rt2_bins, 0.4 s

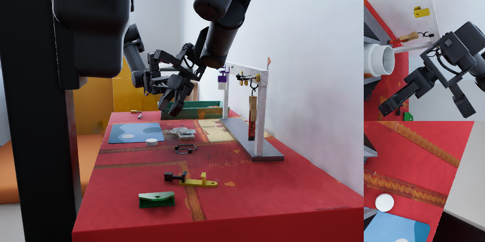R 172 -96 124, -48 -15 -87, -37 93 5, 70. L 217 68 175, 40 -92 -7, -91 -38 -13, 41. Camera 73 -1070 334, 15 96 -24, 99 -15 0

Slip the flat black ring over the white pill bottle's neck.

0 150 107 112 140 91 170 52 128 128 128 128 128 128 255
